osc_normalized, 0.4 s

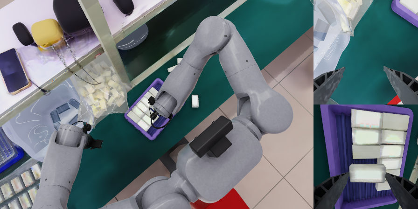R 286 -24 69, 21 3 -98, 96 17 21, 68. L 348 333 132, 0 0 -100, -77 -63 0, 81. Camera 120 124 1089, 18 -15 -97, -64 -77 0

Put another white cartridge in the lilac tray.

[-0.007, 0.005, -0.140, 0.002, 0.003, -0.001, -0.38, 0.000, 0.000, 0.000, 0.000, 0.000, 0.000, -0.99]
